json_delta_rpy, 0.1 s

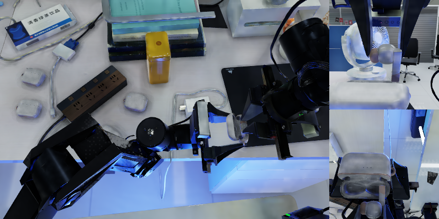R 208 -194 200, 5 36 -93, -100 9 -2, 23. L 218 -201 136, -9 -96 26, -100 10 1, 59. Camera 21 -2 688, 43 -7 -90, -11 -99 3

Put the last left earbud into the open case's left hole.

{"right": {"position": {"x": 0.6, "y": 0.0, "z": -2.8}, "grip": 0.19}, "left": {"grip": 0.22}}
